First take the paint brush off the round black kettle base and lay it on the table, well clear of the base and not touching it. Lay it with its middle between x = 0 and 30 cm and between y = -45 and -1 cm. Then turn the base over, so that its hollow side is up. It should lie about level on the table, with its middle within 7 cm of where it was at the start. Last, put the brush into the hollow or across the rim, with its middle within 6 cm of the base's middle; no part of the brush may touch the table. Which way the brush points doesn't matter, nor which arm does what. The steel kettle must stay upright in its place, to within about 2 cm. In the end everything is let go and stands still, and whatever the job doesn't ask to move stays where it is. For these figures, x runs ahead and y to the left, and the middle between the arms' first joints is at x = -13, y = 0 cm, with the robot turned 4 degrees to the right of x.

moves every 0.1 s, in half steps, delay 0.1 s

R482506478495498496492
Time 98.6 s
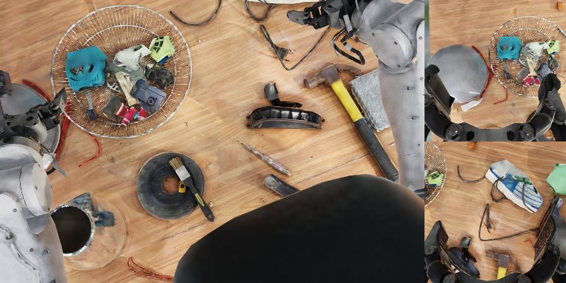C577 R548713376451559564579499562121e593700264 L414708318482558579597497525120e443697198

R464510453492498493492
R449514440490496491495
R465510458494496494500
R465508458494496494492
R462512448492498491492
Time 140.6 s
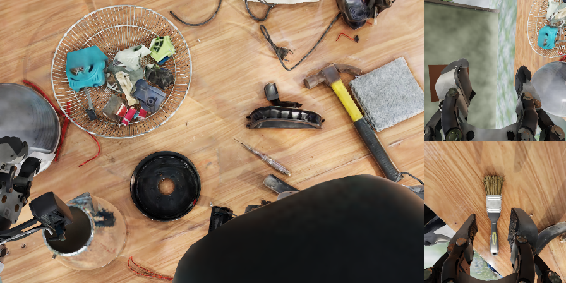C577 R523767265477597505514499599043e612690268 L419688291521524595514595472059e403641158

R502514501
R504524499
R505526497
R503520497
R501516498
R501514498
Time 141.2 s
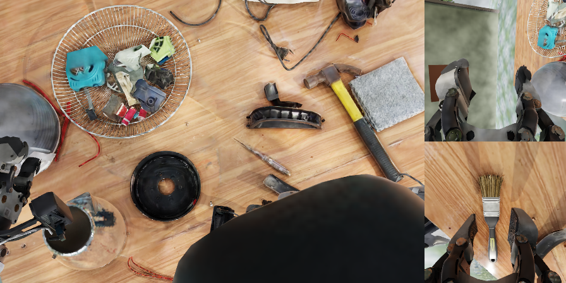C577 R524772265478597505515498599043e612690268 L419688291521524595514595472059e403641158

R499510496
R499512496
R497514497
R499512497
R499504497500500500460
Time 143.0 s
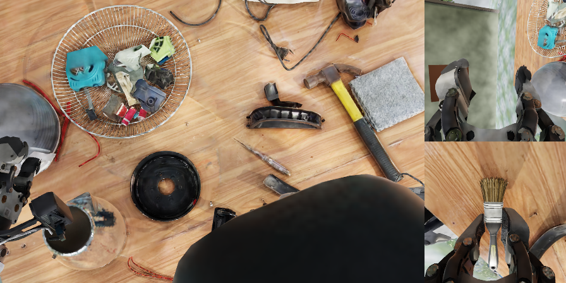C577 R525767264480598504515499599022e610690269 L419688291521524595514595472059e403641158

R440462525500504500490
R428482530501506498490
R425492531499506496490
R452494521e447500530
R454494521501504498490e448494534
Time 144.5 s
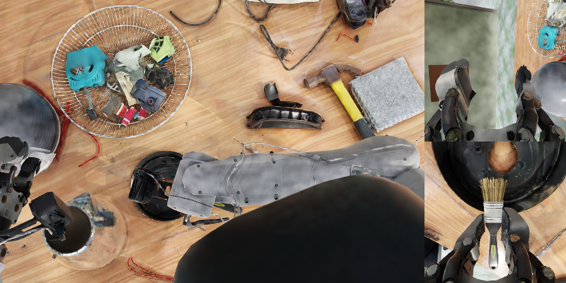C577 R484762280490599503527500596022e568690281 L419688291521524595514595472059e403641158

R451492529
R463500518501502498490
R469506511
R472504510498502499490e464478508
R477502507e469474511
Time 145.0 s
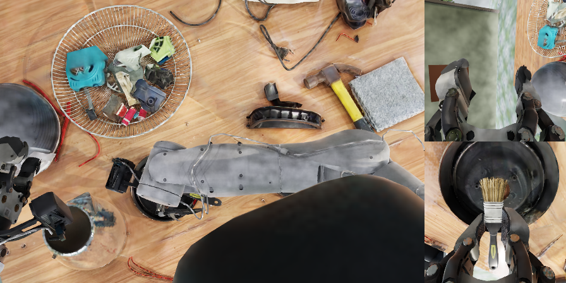C577 R476762284492600503529499596022e556685282 L419688291521524595514595472059e403641158

R481500513503502499490
R483502507
R482502505
R484502504
R484500504500502500490e478482504
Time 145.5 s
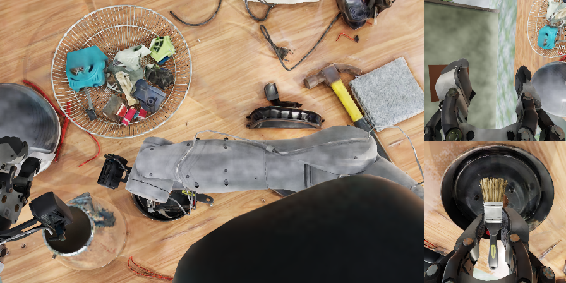C577 R472763286493600504530498595022e551682283 L419688291521524595514595472059e403641158

R489498503e483482507
R494496506
hold
R496498499
hold
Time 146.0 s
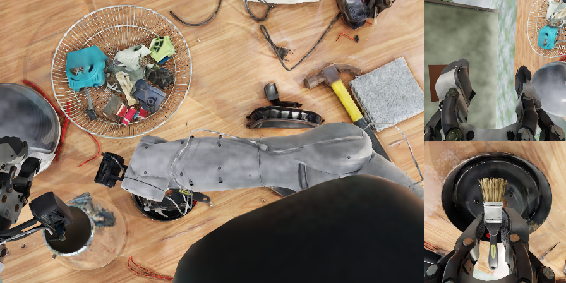C577 R470764287494600504531498595022e548680283 L419688291521524595514595472059e403641158

R496498499
hold
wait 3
R499512502
R499520504
R501524503
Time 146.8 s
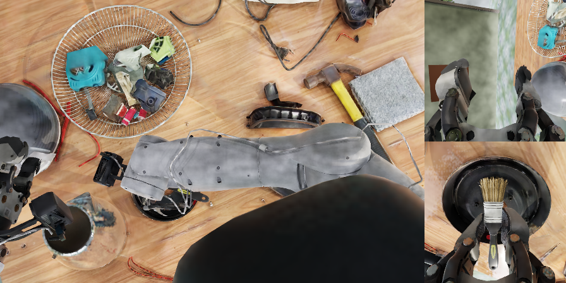C577 R470765287493600504531498595022e548680283 L419688291521524595514595472059e403641158

R500520500
R500516500
R500516500
R503516499
R503518497e494496500
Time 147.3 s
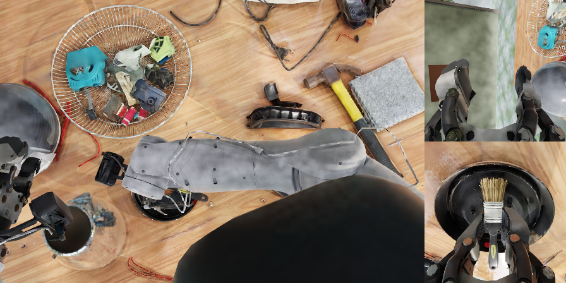C577 R469769288493600504531499595022e546681281 L419688291521524595514595472059e403641158

R501512498e493494502
R501504504
hold
hold
hold
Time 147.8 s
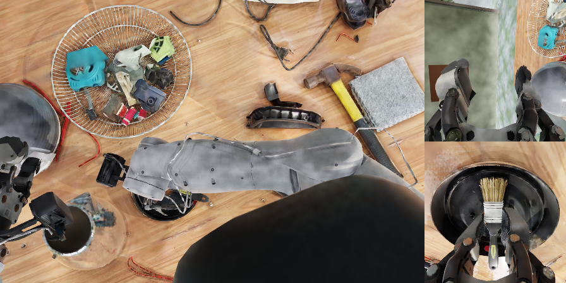C577 R470771288493600504531499595022e545680281 L419688291521524595514595472059e403641158

R500500500500500500517
R500500500500500500517
R500500500500500500514
hold
hold
hold
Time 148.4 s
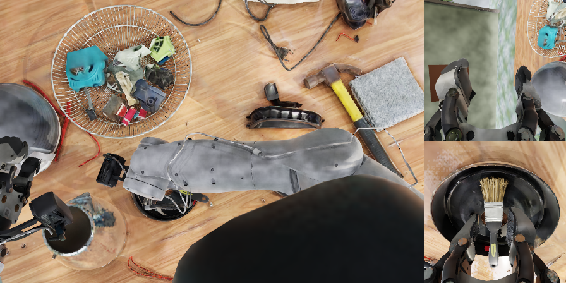C577 R470771288493600504531499595038e546680282 L419688291521524595514595472059e403641158

hold
R500472500
R500442500
R491426503504500514510
R485424508507500525510
R483424507510498530518
R481420509512500535513
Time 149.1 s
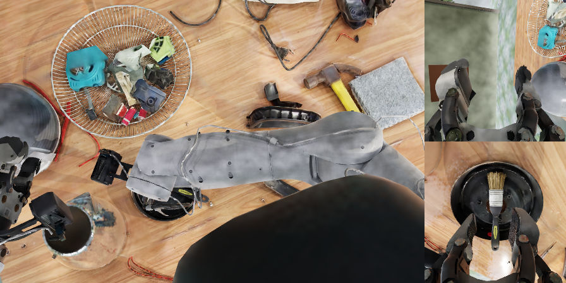C577 R468756288483598507531499595049e553678287 L419688291521524595514595472059e403641158

R488452505506500523508
R499484502500500506500
hold
hold
hold
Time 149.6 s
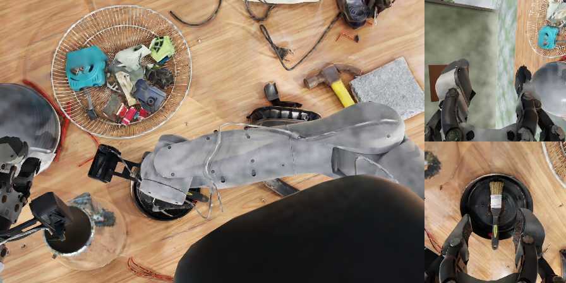C577 R465748289470595511531499595059e560678291 L419688291521524595514595472059e403641158

hold
hold
hold
hold
hold
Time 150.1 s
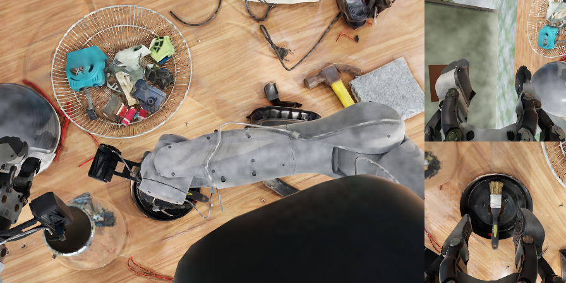C577 R466748289470595511531499595059e560678291 L419688291521524595514595472059e403641158

hold
hold
hold
hold
hold
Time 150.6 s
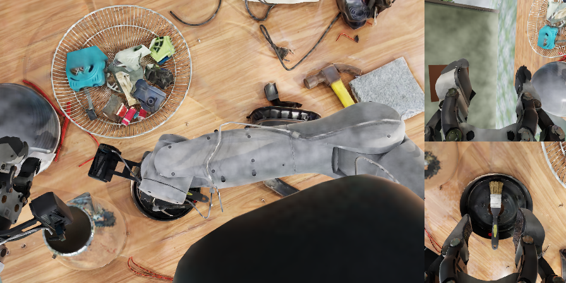C577 R466748289470595511531499595059e560678291 L419688291521524595514595472059e403641158

done
